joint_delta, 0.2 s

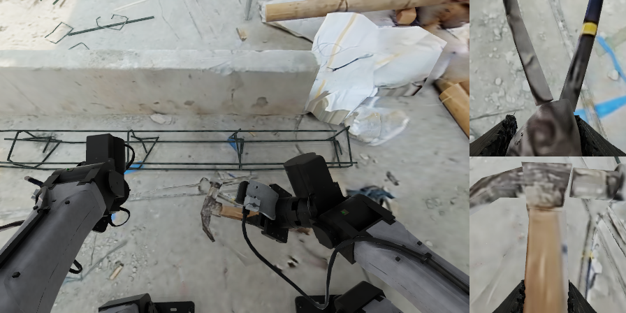R joints 27 66 34 -26 -32 -39, 199 -12 104, 16 66 -73, 96 -26 -2, 26. L joints 9 79 44 -46 -37 -68, 221 346 94, 4 61 -79, 98 -16 -7, 42. Camera 68 35 641, 46 -4 -89, -4 -100 2

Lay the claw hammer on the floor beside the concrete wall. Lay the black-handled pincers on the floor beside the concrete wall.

R513498413634463504474 L510494427592431463458
